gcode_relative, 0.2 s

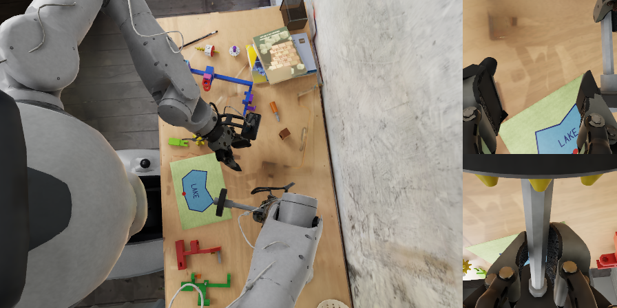R 402 -47 96, -17 7 -98, -30 -95 -2, 16. L 351 109 162, 55 -48 -68, -32 -87 36, 65. Camera 310 -26 949, 2 19 -98, 99 -10 0

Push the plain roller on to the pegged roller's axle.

T1 G91 G1 X-1.7 Y15.0 Z-3.6 A0.0 B-0.3 C15.1 S0.0
T2 G91 G1 X8.4 Y34.2 Z10.7 A0.4 B7.3 C13.1 S59.6
